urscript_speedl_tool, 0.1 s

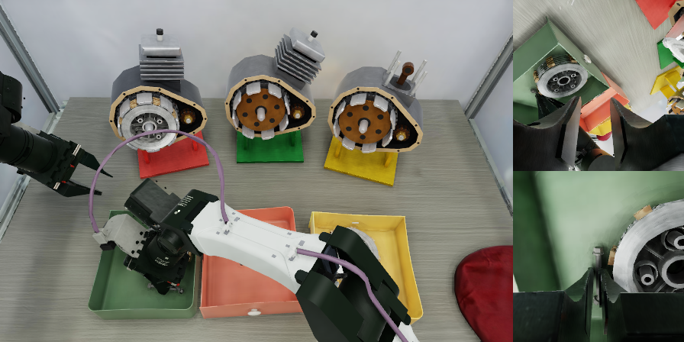R -180 685 246, -54 83 -12, 11 21 97, 4. L -292 541 386, 28 90 33, 42 -43 80, 31. Camera 709, 0 80 60, 100 0 0

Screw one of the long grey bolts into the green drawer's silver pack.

speedl(in_tool([0.136, 0.032, -0.105, -0.10, 0.54, -0.25]), a=5) # right
rq_move(255) # right
speedl(in_tool([-0.013, -0.003, 0.003, 0.01, -0.07, -0.05]), a=5) # left
rq_move(169) # left
